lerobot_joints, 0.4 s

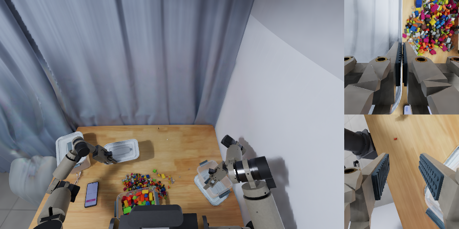R joints 36 106 61 75 -122 -87 85, 308 -267 251, -21 49 -85, 85 -34 -40, 35. L joints -143 -69 126 -93 -64 102 28, 489 325 218, 10 -41 -91, -97 -23 0, 2. Camera -84 -34 1258, 70 -3 -71, -3 -100 2
{"right_j1.pos": 35.5, "right_j2.pos": 105.9, "right_j3.pos": 61.5, "right_j4.pos": 75.3, "right_j5.pos": -122.4, "right_j6.pos": -87.0, "right_j7.pos": 85.5, "right_grip.pos": 46, "left_j1.pos": -142.9, "left_j2.pos": -69.2, "left_j3.pos": 125.5, "left_j4.pos": -93.1, "left_j5.pos": -64.3, "left_j6.pos": 102.4, "left_j7.pos": 28.5, "left_grip.pos": 2}

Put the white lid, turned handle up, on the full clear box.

{"right_j1.pos": 26.9, "right_j2.pos": 100.9, "right_j3.pos": 70.3, "right_j4.pos": 74.7, "right_j5.pos": -106.0, "right_j6.pos": -87.1, "right_j7.pos": 99.7, "right_grip.pos": 47, "left_j1.pos": -146.3, "left_j2.pos": -68.8, "left_j3.pos": 124.9, "left_j4.pos": -107.2, "left_j5.pos": -77.6, "left_j6.pos": 112.1, "left_j7.pos": 26.0, "left_grip.pos": 0}
